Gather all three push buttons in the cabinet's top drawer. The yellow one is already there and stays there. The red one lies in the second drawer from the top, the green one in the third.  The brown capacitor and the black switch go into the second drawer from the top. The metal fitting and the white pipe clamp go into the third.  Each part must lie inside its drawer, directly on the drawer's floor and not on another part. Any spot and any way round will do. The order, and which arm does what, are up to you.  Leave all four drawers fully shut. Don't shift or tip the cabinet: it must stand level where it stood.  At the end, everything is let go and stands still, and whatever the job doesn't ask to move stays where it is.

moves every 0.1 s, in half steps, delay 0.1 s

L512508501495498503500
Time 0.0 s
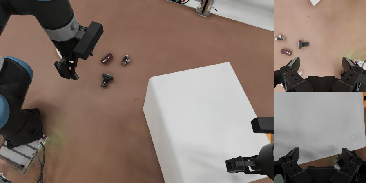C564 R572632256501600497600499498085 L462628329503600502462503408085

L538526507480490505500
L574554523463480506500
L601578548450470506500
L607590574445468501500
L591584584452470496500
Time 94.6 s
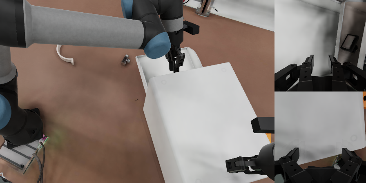C564 R572631256501600497600499498085 L540662347515585450530448420030

L500494500
L500494500
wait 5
L487504519503496501500
L448520570507482506500
L391540640512462512500
L323560698517442518500
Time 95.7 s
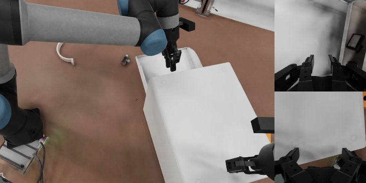C564 R572631256501600497600499498085 L535664354516587454536451421030

L256570726522428525500
L323548647516450517500
L292550637515446519500
L237560632517434523500
L265554612514442520500
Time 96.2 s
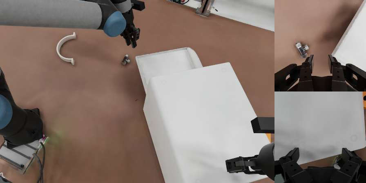C564 R572631256501600497600499498085 L489677393518595475575470441030

L257550579515440519500
L232552555514436522500
L265544544514444520500
L293536514511450519500
L301536493510450517500
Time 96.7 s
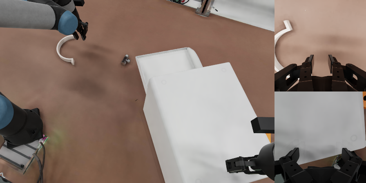C564 R572631256501600497600499498085 L433688410509599493598490480030

L270540483509444520500
L359522481506466513500
L438510489503484505500
L485504496
hold
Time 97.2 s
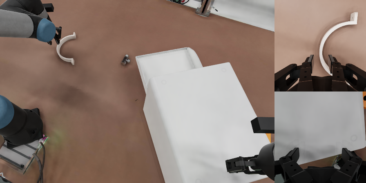C564 R572631256501600497600499498085 L400693407500600500600500508030

hold
L497502499
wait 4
L499514498
L499526498
L502528499
L502526499
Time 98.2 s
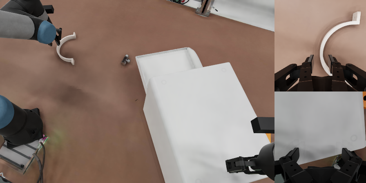C564 R572631256501600497600499498085 L400697407500600500600500509030

L502528499
L501528497
L502528499
L502530499
L502528499
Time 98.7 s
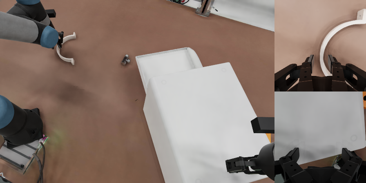C564 R572631256501600497600499498085 L400702407500600500600500509030

L502516499500500500470
L502504499500500500470
L502498499500500500471
L502498499500500500485
L502494499500500500492
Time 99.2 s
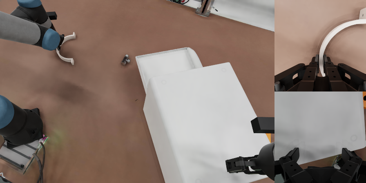C564 R572631256501600497600499498085 L400704407500600500600500509008

L502492499500500500492
L502466499500502500492
L503444501
L505408502500518500492
L507392501500530500492
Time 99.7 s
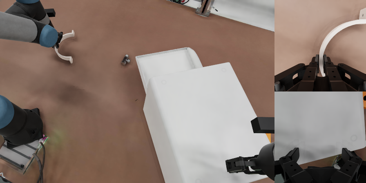C564 R572631256501600497600499498085 L400696406500600499600500507008

L530390493500540500492
L551402486500540500492
L575416477500540500492
L585422474500540500492
L582436473500534500492
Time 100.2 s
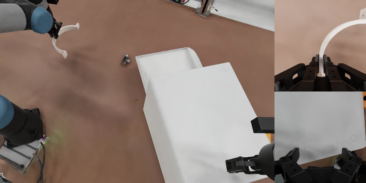C564 R572631256501600497600499498085 L409677403499600499598500479008

L572444476500530500492
L542466487502516499492
L520482495502508499492
L503494501
L501496502
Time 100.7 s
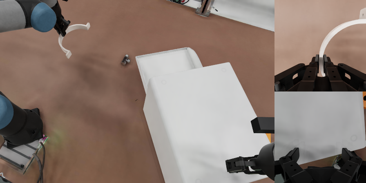C564 R572631256501600497600499498085 L420669399499600499593500464008

L501496502
L501496502
L501496502
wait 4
L519496502500504500492
L570488509500516500492
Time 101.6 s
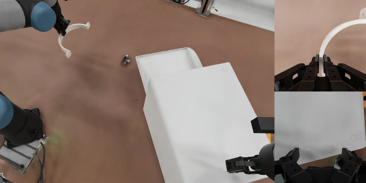C564 R572631256501600497600499498085 L420668400499600499593500463008

L645476515498532501492
L722470508499550503492
L781468483499562503492
L821474443498570501492
L712488449496544502492
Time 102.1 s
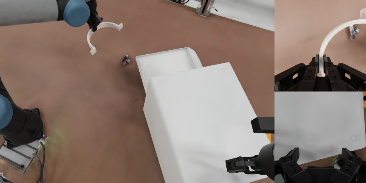C564 R572631256501600497600499498085 L471661398498600499572501431008

L716494419496546502492
L734498382499552503492
L706498392498546501492
L673506379498540501492
L661510367498540501492
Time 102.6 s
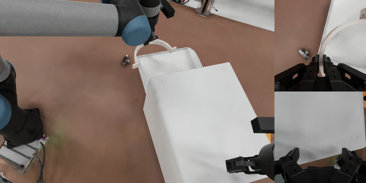C564 R572631256501600497600499498085 L515660378497600499545500411008

L684512336499546503492
L609512388499530503492
L546508448499512503492
L509506487
L500506500
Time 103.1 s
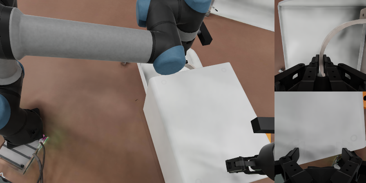C564 R572631256501600497600499498085 L540661355496600499524500403008

L500506500
L500506500
L500504500
hold
hold
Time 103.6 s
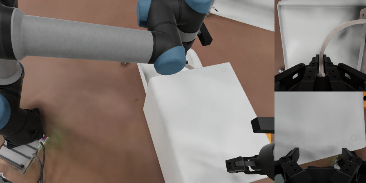C564 R572631256501600497600499498085 L540661355496600499524500403008

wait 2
L500512500
L497524499
L497534499
L497522499
L500524500
L497526499
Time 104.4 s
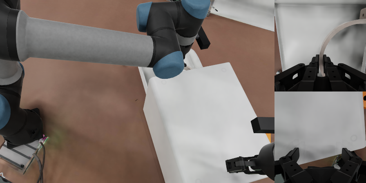C564 R572631256501600497600499498085 L540666355496600499524500403008

L497534499
L497524499
L500526500
L497528499
L497536499
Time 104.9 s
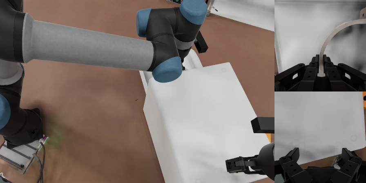C564 R572631256501600497600499498085 L540672355496600499524500403008

L497526499
L497526499
L497528499
L497534499
L497524499
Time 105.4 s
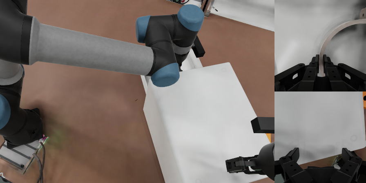C564 R572631256501600497600499498085 L540679355496600499524500403008

L497516499
L497512499
L499510498500500500518
L499504498500500500518
L500502500500500500518
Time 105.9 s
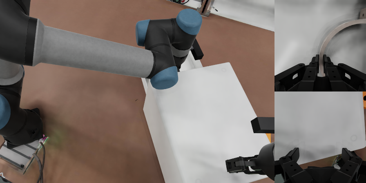C564 R572631256501600497600499498085 L539681355496600499524500403013

L497500499500500500509
L500472500500500500530
L502444499500500500530
L492428510496492502530
L477432522495482504518
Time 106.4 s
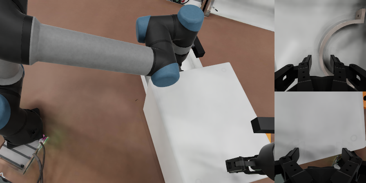C564 R572631256501600497600499498085 L539676355495600499525500403044

L450428545493470508506
L435422561492466510500
L422416571490462511500
L422418571490462511500
L430426563491466509500
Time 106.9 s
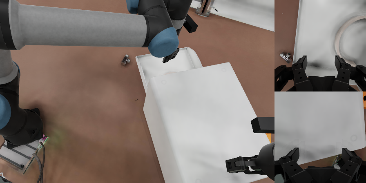C564 R572631256501600497600499498085 L525659368488599489550497413056

L438434557493470508500
L465458534495482504500
L485476516498492501500
L499492503
L499492503
